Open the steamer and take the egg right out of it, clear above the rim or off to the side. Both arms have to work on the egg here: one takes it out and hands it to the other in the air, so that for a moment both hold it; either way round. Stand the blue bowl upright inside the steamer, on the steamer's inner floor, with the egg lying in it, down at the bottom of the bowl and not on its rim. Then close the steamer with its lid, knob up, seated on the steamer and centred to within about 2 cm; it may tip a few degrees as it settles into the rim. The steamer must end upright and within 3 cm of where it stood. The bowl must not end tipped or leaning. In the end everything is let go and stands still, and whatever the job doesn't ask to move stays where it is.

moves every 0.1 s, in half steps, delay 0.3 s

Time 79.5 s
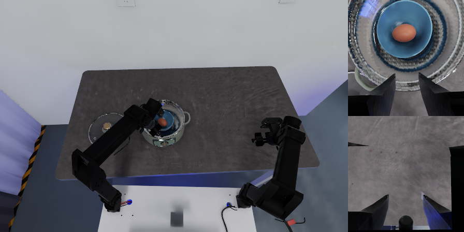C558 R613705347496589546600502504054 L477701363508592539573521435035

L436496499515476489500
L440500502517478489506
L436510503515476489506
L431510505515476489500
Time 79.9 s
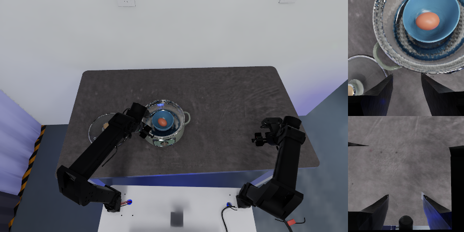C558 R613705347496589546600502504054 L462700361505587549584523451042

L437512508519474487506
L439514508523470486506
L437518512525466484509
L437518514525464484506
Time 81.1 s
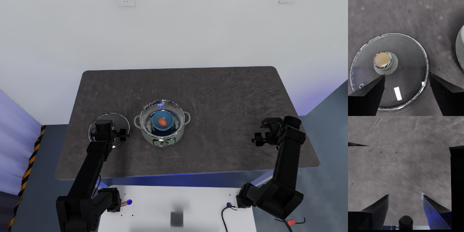C558 R613705347496589546600502504054 L427714361487568572599510508069

L477506510510488495500
L481504509510490495500
L483504507508492497500
L485502507508494497500
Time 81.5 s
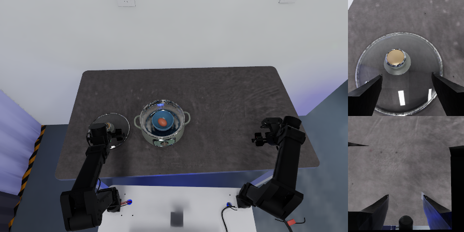C558 R613705347496589546600502504054 L421718362482564574598505518075

L485502507508494497500
L487502507506494496500
L488502505506494496500
L492500503506496498500
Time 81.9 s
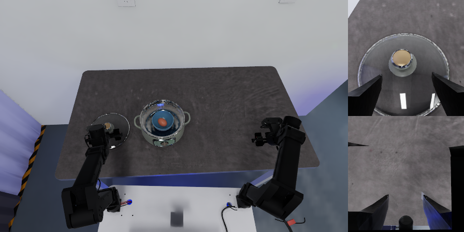C558 R613705347496589546600502504054 L418719363480563576597503522075

L498496504
L500494504
L500494504
L500496504
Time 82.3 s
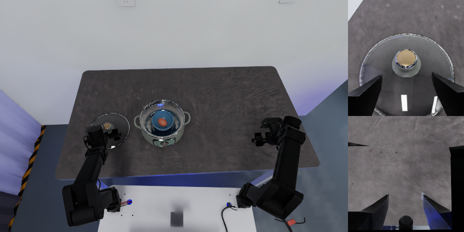C558 R613705347496589546600502504054 L417720363479561576597502525075

L500496504
L500496502
hold
hold
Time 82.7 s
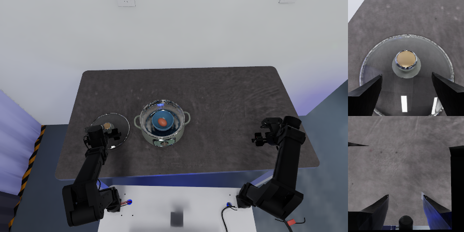C558 R613705347496589546600502504054 L416720363479560577597501525075

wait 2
L494518522
L489532537
L489532543
L489516539
L492506526
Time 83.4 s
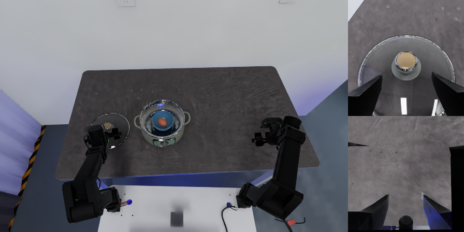C558 R613705347496589546600502504054 L416723365479561576597501525075

L493508520
L495510520
L495510520
L495508518
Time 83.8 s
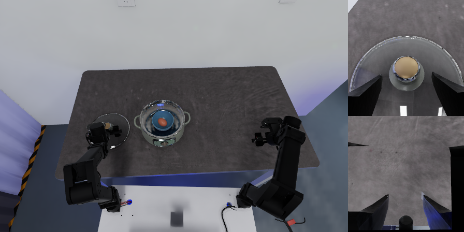C558 R613705347496589546600502504054 L415727371479561577597501525075

L495508516
L495508514
L495508514
L495506512
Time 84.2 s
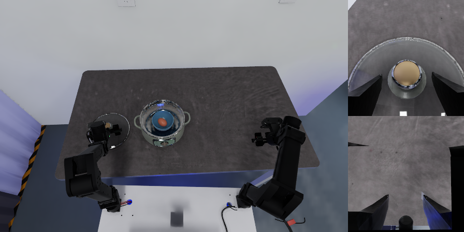C558 R613705347496589546600502504054 L414729374479561577597501526075

L497502508500500500460
L498500504500500500460
L498500502500500500460
L498502502500500500460
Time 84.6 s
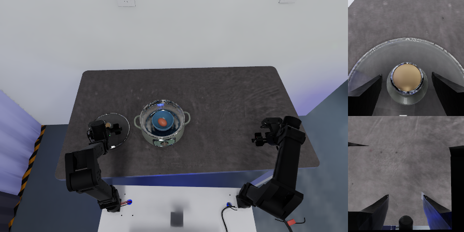C558 R613705347496589546600502504054 L413731376479560577597501526068

L498502502500500500460
L498502500498500500460
hold
hold
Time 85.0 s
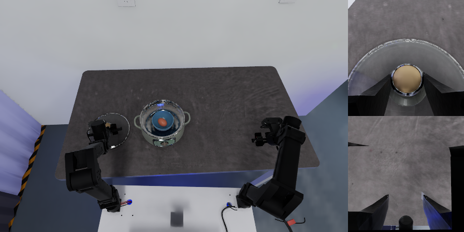C558 R613705347496589546600502504054 L413730376479560577597501526047

hold
hold
L500454500
L500408500
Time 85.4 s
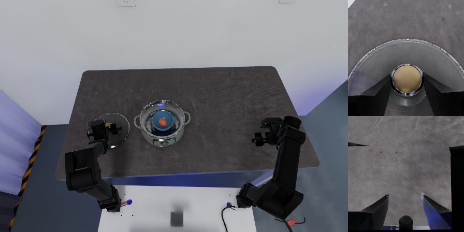C558 R613705347496589546600502504054 L413730377479560577597501525047

L500368506
L497346518514500503490
L497348516514500503490
L499354510510500503490
L529372510508508501490
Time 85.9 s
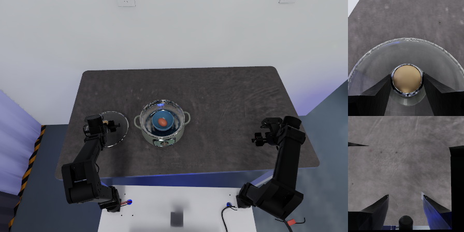C558 R613705347496589546600502504054 L413717375480565573597501525047

L557382512510514501490
L579422514510520501490
L579452512512520501490
L575470513512520503490
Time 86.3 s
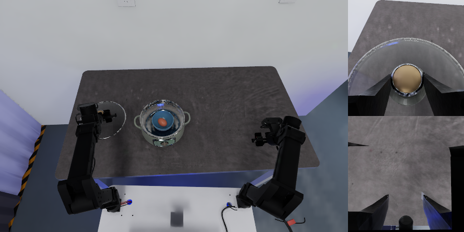C558 R613705347496589546600502504054 L416696376482565574597501523047

L547468513514514503490
L549466516514514501490
L559468516516516501490
L579470518516522499490
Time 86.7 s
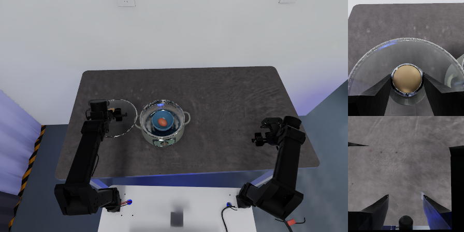C558 R613705347496589546600502504054 L432692376494566575600501508047

L555468518516514499490
L553466520516512499490
L563466521516514499490
L581466522516520497490
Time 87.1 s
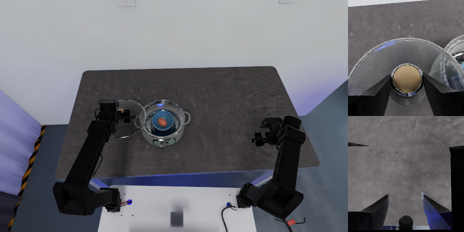C558 R613705347496589546600502504054 L443693376503566575600501496047

L557462522516514497490
L554460524518512495490
L565460523518514497490
L585462522518520495490
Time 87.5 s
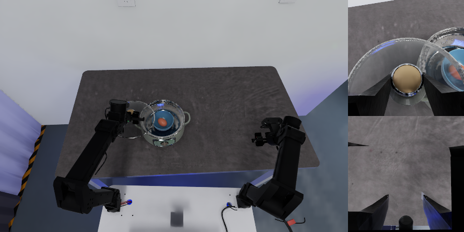C558 R613705347496589546600502504054 L455695377510567573599501485047

L561460520517514493490
L557460522517514493490
L567462523516514495490
L581464522517520493490
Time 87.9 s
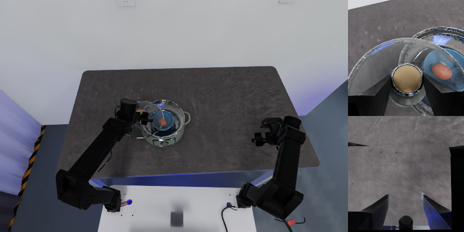C558 R613705347496589546600502504054 L466695377518567572597501475047

L563462521517514493490
L551458522519512493490
L547458521518510495490
L547458519517510493490
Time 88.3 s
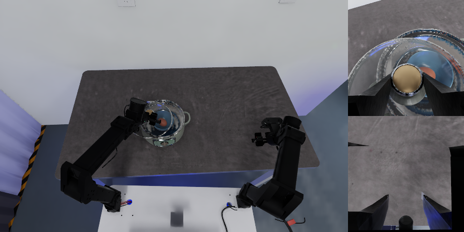C558 R613705347496589546600502504054 L477696378526567569594500465047

L541460519517508493490
L535460519517506493490
L531460518517506493490
L527458520517506493490
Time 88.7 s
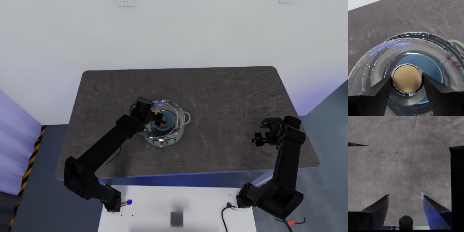C558 R613705347496589546600502504054 L484696379529567568592501460047

L527456520517506493490
L529456518515506491490
L531458516515506491490
L523460516515504491490
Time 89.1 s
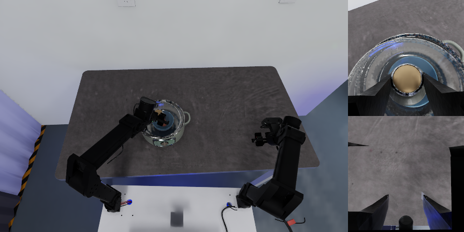C558 R613705347496589546600502504054 L487697379531567568590502457047

L517460515515502493490
L513458517515500493490
L513458517515500493490
L511460515515500493490
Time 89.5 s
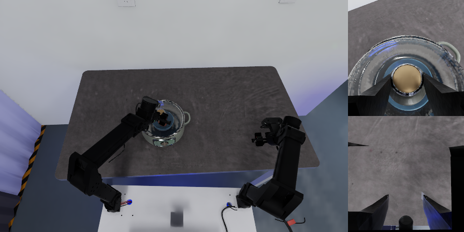C558 R613705347496589546600502504054 L489697379533567567589501455047

L509462515515500493490
L509468513513500493490
L505476508508500495490
L504486504
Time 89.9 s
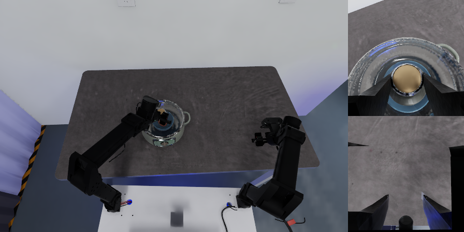C558 R613705347496589546600502504054 L490695380534565568589501455047

L500494502
hold
hold
L500510500
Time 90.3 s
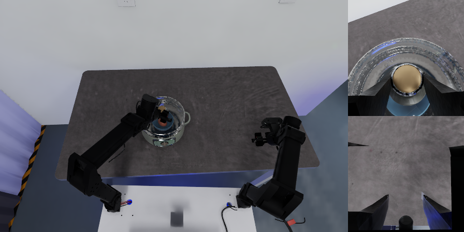C558 R613705347496589546600502504054 L491692382535562570589501455047

L500520500
L498528498
L498524498
L498520498
L498518500
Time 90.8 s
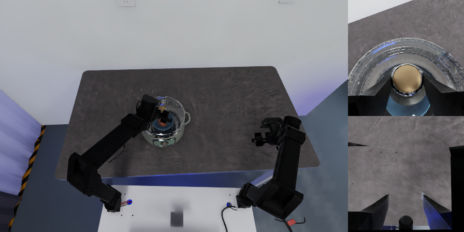C558 R613705347496589546600502504054 L491694382535561571589501455047

L498522500
L498518500
L498518498
L496520496
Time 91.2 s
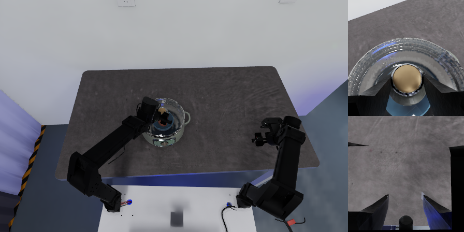C558 R613705347496589546600502504054 L491696381535561571589501455047

L496518498
L498510498
L500508498
L500508498
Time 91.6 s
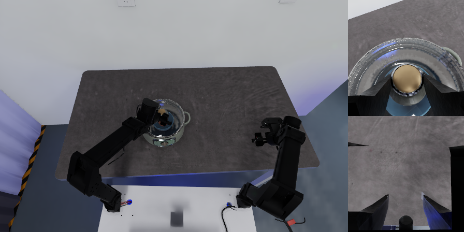C558 R613705347496589546600502504054 L490698381535561571589501455047

L500508498
L500508498
L500508498
L500508498
L500508498
L498506498
L498506498
L498506498
L498506498
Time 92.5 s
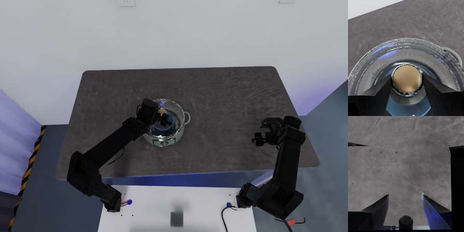C558 R613705347496589546600502504054 L490698381535560571589501455047

L498506498
L500504496
L500504496
L498506498
L498504498
L500504498
L498504498500500502524
L500504498500500502524
L498504498500500502520
L498506496
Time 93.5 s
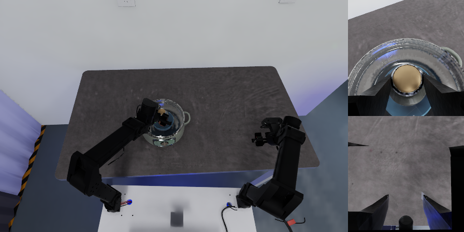C558 R613705347496589546600502504054 L490698381536560571589500455049

L498506498
L498504498
hold
L482476469
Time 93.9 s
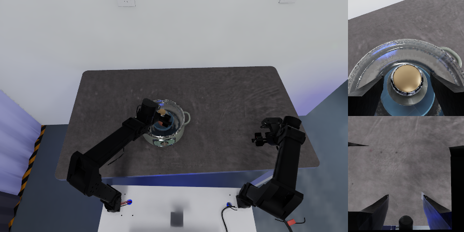C558 R613705347496589546600502504054 L490698381536560571589501455069

L468448440
L461432425
L459438423
L473470452
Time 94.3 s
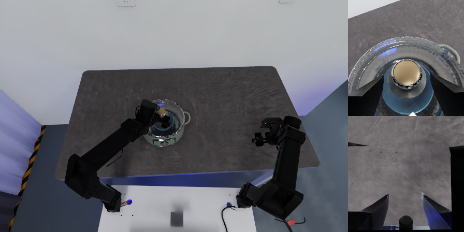C558 R613705347496589546600502504054 L488693376536560572589501455069

L489494481
L498506498
hold
hold
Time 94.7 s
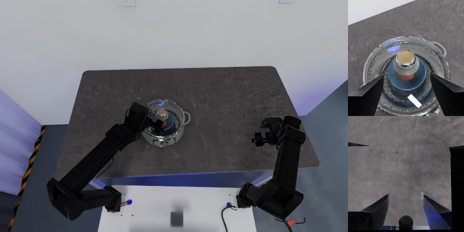C558 R613705347496589546600502504054 L483685366536560572589502454069

hold
hold
hold
hold
hold
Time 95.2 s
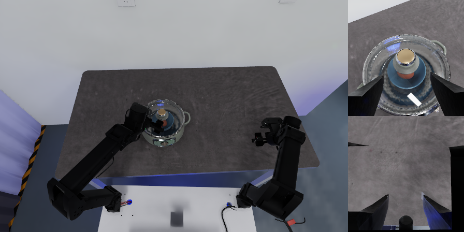C558 R613705347496589546600502504054 L483685366536560571589501455069

hold
hold
hold
hold
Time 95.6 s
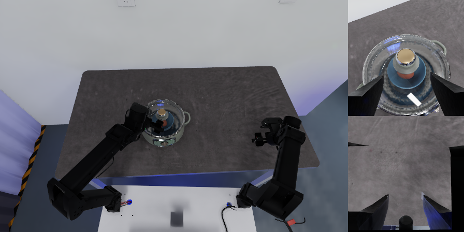C558 R613705347496589546600502504054 L483685366536560571589501455069

hold
hold
hold
hold
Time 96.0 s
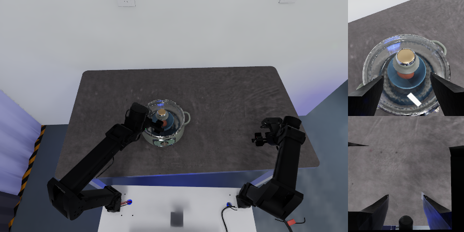C558 R613705347496589546600502504054 L483685366536560571589501455069

done
